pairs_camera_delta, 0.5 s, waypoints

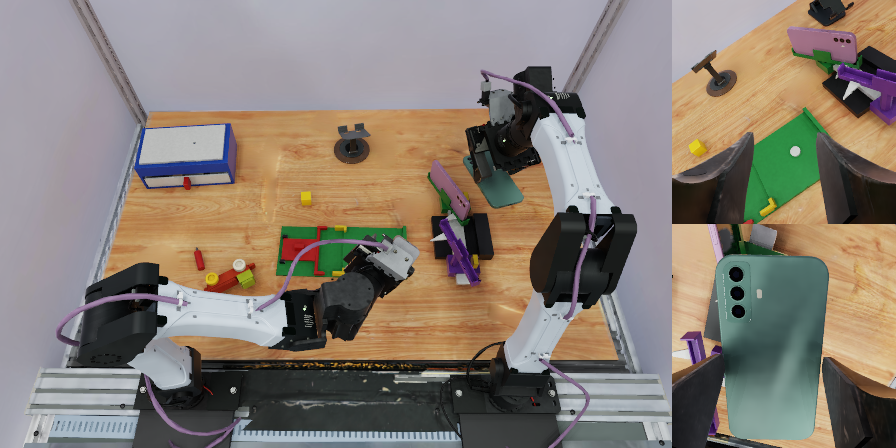R 321 -105 955, -12 14 98, 96 -25 15, 71. L 88 39 830, 50 -69 52, 81 58 0, 42. Camera 958, -2 -52 -85

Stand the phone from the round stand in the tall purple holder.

R: position x=-63 y=-15 z=-31 rotation rx=+3.5 ry=+1.0 rz=+2.1 grip=-40 | L: position x=+0 y=+0 z=+0 grip=+1
